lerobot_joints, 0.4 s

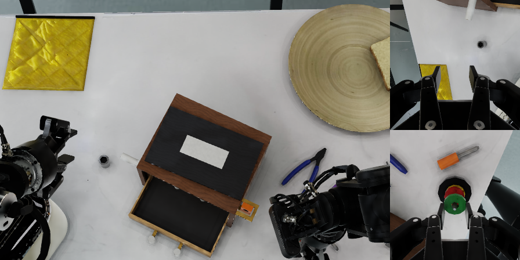R joints 98 -22 -57 97 -119 6 16, 269 -194 55, -3 14 -99, -97 -23 0, 34. L joints -92 53 32 -106 -33 18 5, 422 215 200, 52 -25 -82, -80 20 -57, 45. Camera 101 5 1175, 33 -1 -94, -3 -100 0
{"right_j1.pos": 98.1, "right_j2.pos": -21.6, "right_j3.pos": -57.3, "right_j4.pos": 97.3, "right_j5.pos": -119.4, "right_j6.pos": 5.6, "right_j7.pos": 16.1, "right_grip.pos": 39, "left_j1.pos": -92.2, "left_j2.pos": 52.7, "left_j3.pos": 32.4, "left_j4.pos": -106.3, "left_j5.pos": -33.4, "left_j6.pos": 18.3, "left_j7.pos": 5.4, "left_grip.pos": 51}

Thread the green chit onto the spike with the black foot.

{"right_j1.pos": 95.5, "right_j2.pos": -20.2, "right_j3.pos": -57.2, "right_j4.pos": 95.2, "right_j5.pos": -119.6, "right_j6.pos": 5.2, "right_j7.pos": 15.2, "right_grip.pos": 0, "left_j1.pos": -92.2, "left_j2.pos": 52.7, "left_j3.pos": 32.4, "left_j4.pos": -106.3, "left_j5.pos": -33.4, "left_j6.pos": 18.3, "left_j7.pos": 5.4, "left_grip.pos": 52}
